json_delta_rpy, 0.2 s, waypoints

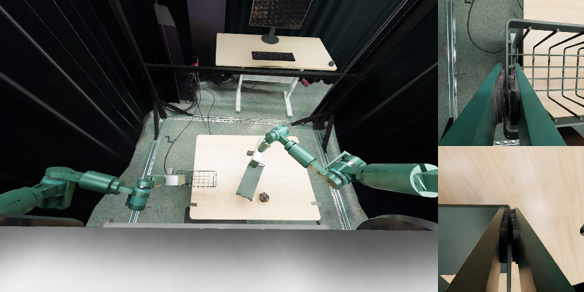R 435 -223 125, 4 6 -100, 90 -43 1, 4. L 296 223 184, 34 -9 -94, -1 -100 9, 6. Base. Camera 60 1 987, 48 -2 -88, 1 -100 2

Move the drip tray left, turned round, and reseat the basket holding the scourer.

{"right": {"position": {"x": 0.8, "y": 5.6, "z": -7.9}, "rotation": {"roll": 0.4, "pitch": -0.2, "yaw": -7.8}, "grip": 0.00}, "left": {"position": {"x": -0.1, "y": -0.1, "z": -0.1}, "grip": 0.00}, "base": {"forward": -0.1, "left": -0.1, "turn_left": 0.0}}
